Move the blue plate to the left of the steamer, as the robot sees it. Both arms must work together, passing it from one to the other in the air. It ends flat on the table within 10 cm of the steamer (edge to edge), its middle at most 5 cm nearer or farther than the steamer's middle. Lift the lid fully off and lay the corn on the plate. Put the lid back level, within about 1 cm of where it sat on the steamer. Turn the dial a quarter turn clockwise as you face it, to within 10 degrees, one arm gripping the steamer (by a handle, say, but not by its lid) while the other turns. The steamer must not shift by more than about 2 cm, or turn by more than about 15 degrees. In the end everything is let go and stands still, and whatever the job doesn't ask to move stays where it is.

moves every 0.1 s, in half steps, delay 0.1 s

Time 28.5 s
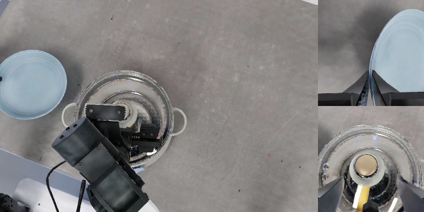C575 R480647281500580560600504494069 L391683318552582525586451485004

R491508503500498494500 L507552495
R492508503500500494500 L506542498
R498508501500500494500 L506532498
R502508499 L507526495
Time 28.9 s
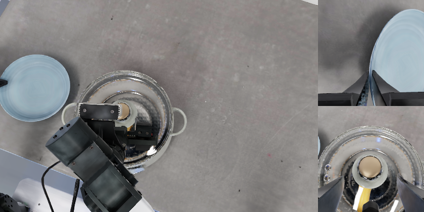C575 R478648282502579561600502495069 L390692318551582526586451484004

R502506499 L506522494
R502506499 L506520494496500495497
R502504499 L507518495496500495497
R502504499 L509518495
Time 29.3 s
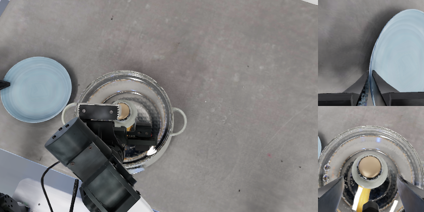C575 R478648282503579561600501495069 L390696319551582526586451484004

L509518495
L508514493
L506510494
L504508492
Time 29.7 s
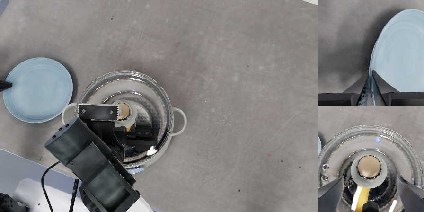C575 R478648282503579561600500495069 L390698319552581527585450484004

L504508492
L504508492
L504508492
L502506493
L502504493
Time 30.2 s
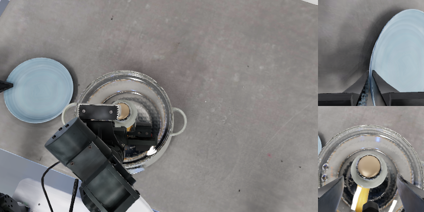C575 R478648282503579561600500495069 L391698318553581526585449485004

L501504496
L499504496
hold
hold
